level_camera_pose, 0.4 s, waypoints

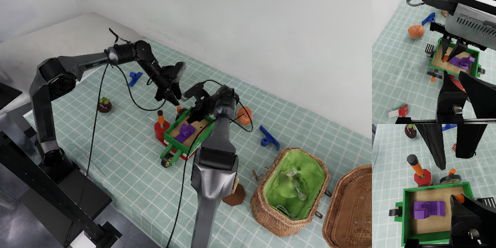R 25 707 602, -42 82 39, 69 0 73, 16. L -34 649 627, 54 82 -20, -35 0 -94, 30. Camera 826, 0 79 62, 100 1 0
R506677401458582539569500573016 L491662407554582480465500406030

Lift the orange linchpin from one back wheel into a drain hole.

R506678401458582540569501572000 L491662407554582480465500406029
